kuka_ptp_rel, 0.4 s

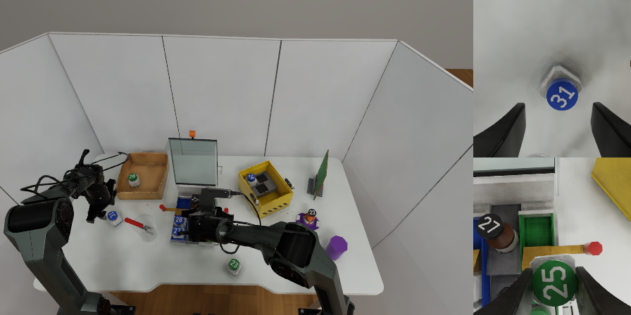R joints 63 118 -82 -49 53 97, 319 32 146, 62 -4 -79, -8 -100 -1, 33. L joints 14 110 -68 11 51 -77, 343 415 100, 1 14 -99, 99 -14 0, 53. Camera -103 -45 923, 65 -1 -76, 1 -100 2

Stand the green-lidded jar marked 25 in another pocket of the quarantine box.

R: PTP_REL {A1 -9.56, A2 -6.02, A3 4.29, A4 4.89, A5 -6.70, A6 -15.96}
R: GRIP(0.0)
L: PTP_REL {A1 -0.01, A2 0.04, A3 -0.20, A4 -0.06, A5 0.56, A6 0.14}
L: GRIP(54.4)
